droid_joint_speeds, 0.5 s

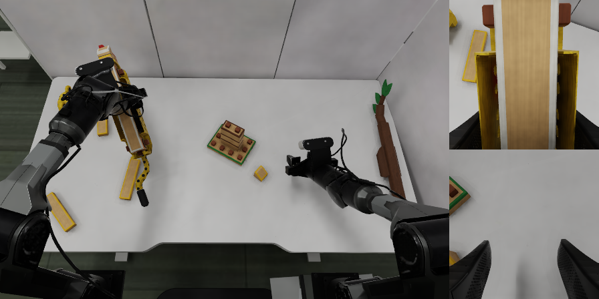R joints 8 96 -31 -26 -15 25, 354 -226 81, 66 24 -71, 23 -97 -11, 56. L joints -14 95 -81 19 51 -44, 427 255 227, 50 11 -86, 36 -93 9, 63. Camera 4 -2 856, 43 -1 -90, 2 -100 2

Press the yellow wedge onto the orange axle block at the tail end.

[-0.03, 0.11, 0.12, -0.57, -0.41, -0.09, 0.43, 0.00, 0.00, 0.01, 0.00, -0.01, 0.00, 0.78]
